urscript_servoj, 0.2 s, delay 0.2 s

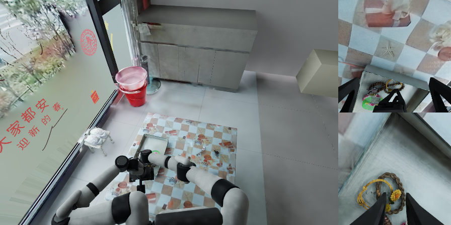R joints -48 -31 -73 -30 -11 35 -49, 467 209 31, 10 16 -98, 96 23 14, 25. L joints -24 80 -32 -138 -36 -46 -77, 309 196 148, 2 4 -100, -2 100 4, 89. Camera -87 42 1148, 67 -3 -74, -9 -100 -3
servoj([-0.8345, -0.5324, -1.2820, -0.5317, -0.1836, 0.6064, -0.8517]) # right
rq_move(184) # right
servoj([-0.4216, 1.3951, -0.5516, -2.4026, -0.6259, -0.8075, -1.3445]) # left
rq_move(1) # left

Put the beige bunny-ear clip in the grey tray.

servoj([-0.9162, -0.4574, -1.3058, -0.6958, -0.1051, 0.6872, -0.8807]) # right
rq_move(179) # right
rq_move(2) # left
